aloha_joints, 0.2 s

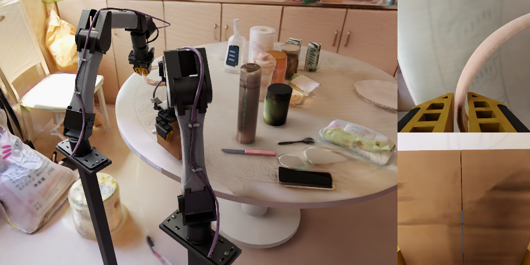R joints 52 108 83 -63 -1 -28, 217 24 82, 1 3 -100, 99 -16 1, 72. L joints 19 122 106 -63 -4 -12, 427 425 98, 16 13 -98, 53 -85 -2, 9. Camera -427 -637 730, 61 54 -57, 66 -75 0
[0.339, 2.135, 1.849, -1.094, -0.071, -0.210, 0.10, 0.910, 1.893, 1.453, -1.100, -0.010, -0.497, 0.77]

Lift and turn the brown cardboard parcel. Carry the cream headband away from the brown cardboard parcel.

[0.401, 2.228, 2.026, -1.211, -0.033, -0.175, 0.00, 0.935, 1.908, 1.490, -1.123, -0.022, -0.597, 0.60]
